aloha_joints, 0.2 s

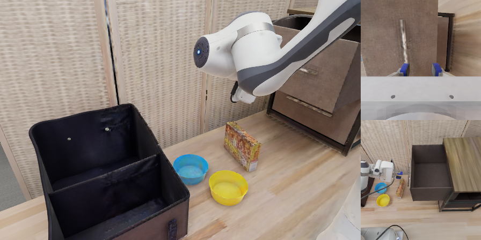R joints 3 -15 13 -149 -63 96 90, 383 -97 334, 1 -94 -34, 3 34 -94, 45. Camera -69 515 588, 73 -46 -51, -53 -85 1
[0.047, -0.266, 0.221, -2.608, -1.101, 1.683, 1.575, 0.56]

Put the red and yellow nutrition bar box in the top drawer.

[0.045, -0.309, 0.144, -2.634, -1.000, 1.905, 1.534, 0.57]
